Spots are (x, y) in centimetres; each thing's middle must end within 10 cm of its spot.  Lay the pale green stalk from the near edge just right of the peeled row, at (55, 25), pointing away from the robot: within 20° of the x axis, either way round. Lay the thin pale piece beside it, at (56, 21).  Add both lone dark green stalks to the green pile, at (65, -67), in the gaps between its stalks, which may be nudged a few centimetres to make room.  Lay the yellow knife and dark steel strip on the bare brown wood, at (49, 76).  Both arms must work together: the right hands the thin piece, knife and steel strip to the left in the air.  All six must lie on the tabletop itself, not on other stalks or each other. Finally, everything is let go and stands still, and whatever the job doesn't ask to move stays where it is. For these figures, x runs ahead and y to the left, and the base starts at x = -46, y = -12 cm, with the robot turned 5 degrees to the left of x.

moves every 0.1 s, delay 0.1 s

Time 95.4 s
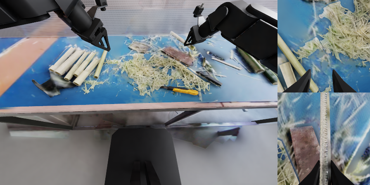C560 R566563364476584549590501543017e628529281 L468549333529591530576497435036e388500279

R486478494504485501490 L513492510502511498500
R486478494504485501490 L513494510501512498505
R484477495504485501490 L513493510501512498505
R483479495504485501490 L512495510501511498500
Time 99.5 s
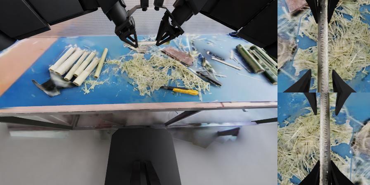C560 R522551345443582496492500600017e607516300 L499551343550587504507501400017e410506300

L500501500500500500483
L500500500500500500484
L499500500500500500484
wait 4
R500500500500500500522
R500500500500500500522
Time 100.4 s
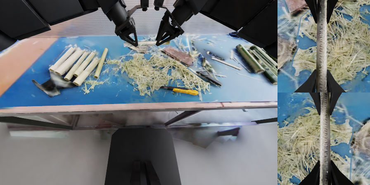C560 R522551345443582495492500600018e607516300 L499551343550587504507501400016e410506300

R500500501500500500519
hold
hold
hold
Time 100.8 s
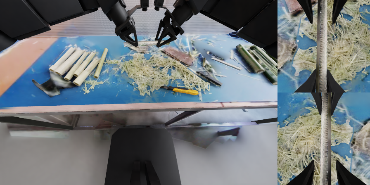C560 R522551344443582495491500600037e607515300 L499551343550587504507501400016e410506300

hold
R508488500
R517476500
R522469503
R525481493502504501500 L495502498500494500490
R524496480501504502500 L488503496500488500490
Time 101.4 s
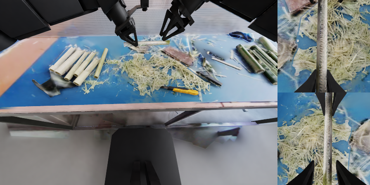C560 R527543344443582495492500600037e610511297 L499551343550587505510500400016e409506300

R522501473501501501500e530496475 L485504491501490500490
R516507471500501501500e526500476 L485505490501491500490
R514513468500502500500 L487506489500490501490
R514510466501501502500 L487506489500490501490
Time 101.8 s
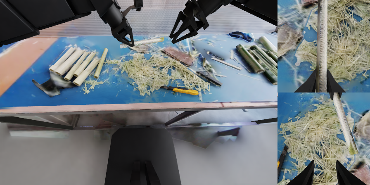C560 R535544336441580499498499600037e621511288 L494552343549586514527501404016e404507296

R516513465500501502500 L486506490500490501490
R514512465500501502500 L486506490500489500490
R513510467500501501500 L486506490500490500490
R514511467500502502500 L486506489500491501490
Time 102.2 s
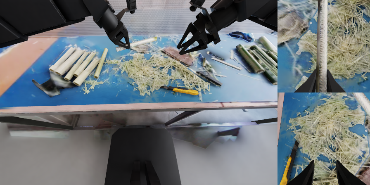C560 R542548324439579501501500600037e631513277 L489553341545586523544500410016e399507292

R514511466501502502500 L486506490500489501490e488508490
R515511466500502502500 L487506490500490500490e489509491
R514510467501501502505 L489504489500491499490
R514511467501502502505 L487500492501489500490
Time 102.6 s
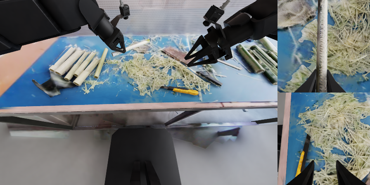C560 R548552312436577504506499600038e639515264 L483556339540587529559500419016e394509289

R514511467 L488499492502490500490
R515510467500502501500 L488500491502490500490
R514510467500503502500 L487502491501489500490
R515511468500503501500 L488503491500490500490
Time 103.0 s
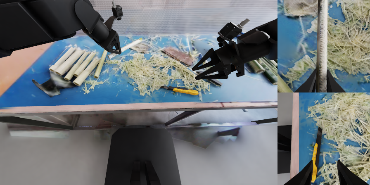C560 R554556300434575507510499600041e644515251 L478556337534587536572501431016e392510286

R508506480 L486504490500488500490
R501502492 L483504490501485500490
R497500498 L482505488501484500490
R498501499 L482507487500484500490e494509495
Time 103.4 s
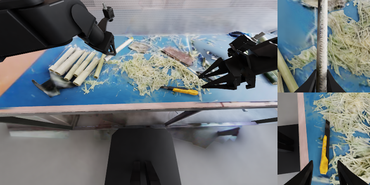C560 R557558294434575509513500599041e647514242 L471557335525586544586500449016e390510284

R498501499 L482507487500485500490e496510496
R498501499 L483506487499485499490
R498500499 L483501491501484500490
R498500500 L485503491502484500490
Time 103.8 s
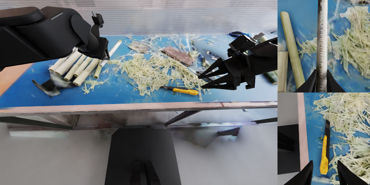C560 R557558294434575508513500599041e647514242 L463560332513587548596500474016e389513283

L492515492501491500490
L498525492499498500490
L498526493498498501490
L498517496
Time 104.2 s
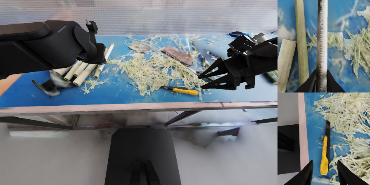C560 R557558294434575508512500599041e647514242 L458566330506586550599500488016e389517284

L501513497
L502512497
L502512497
L502509499e500513500
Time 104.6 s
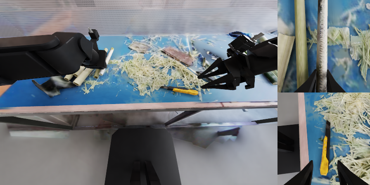C560 R557558294434575508512499599041e647514242 L457571330505586550599500489016e389520284

L502509499e500513500
L503510498
L503506500
L503504501
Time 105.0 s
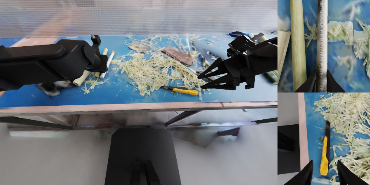C560 R557558294434575508512499599041e647514242 L457575329505586550599501488016e389524284

L503503500
L502501501
L502501501
L502501501
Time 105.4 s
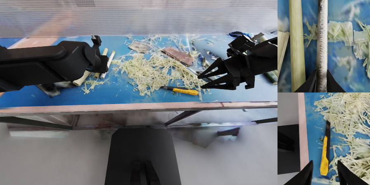C560 R557558294434575508512499599041e647514242 L458575329505586550599501488016e389525284

L502501501
L502501501
L502500501
hold
hold
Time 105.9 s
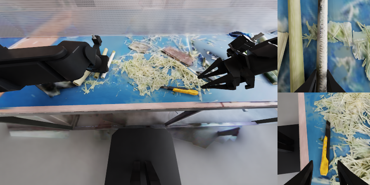C560 R557558294434575508512499599041e647514242 L458575329505586550599501488016e389525284

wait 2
R497515501500504500500 L500500500500500500514
R495529503500508500500 L500500500500500500508
R494526495497505501500 L500500500500500500506
R496521492 L500485500
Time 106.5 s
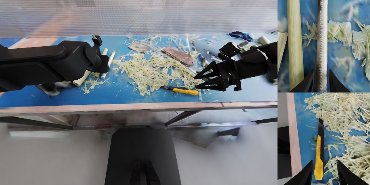C560 R556564296435574515520497598041e647515243 L458575329506586550599501488024e389524284

R498518496 L500473500
R499518496 L501464504503500499500
R500512497 L501474503503501499500
R500510498 L501481500
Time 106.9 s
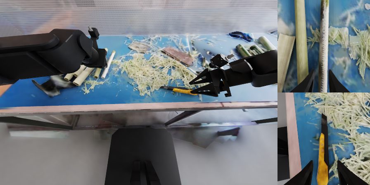C560 R555570295434574514519499598041e646517244 L458568330505587549599500489024e389519284

R501510499 L500481498
R500511497 L500477500503500500500
R501510498 L500481499
R501509499 L501485498
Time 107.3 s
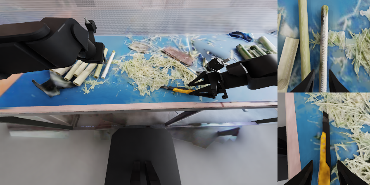C560 R554572295434574514519498598041e646517244 L458563330505587549599500490024e389516284

R501508500 L501487498
R501508500 L501486498
R502508499 L501486498
R502508499 L501486499
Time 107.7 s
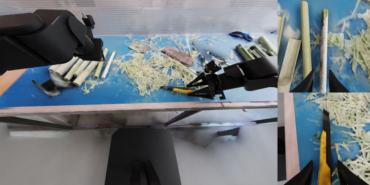C560 R554574294434574514519498598041e646518245 L458560330505587549599501490024e389514284

R502506499 L501489499
R501505499 L501491499
R501504500 L501493498
R501504499 L501494498
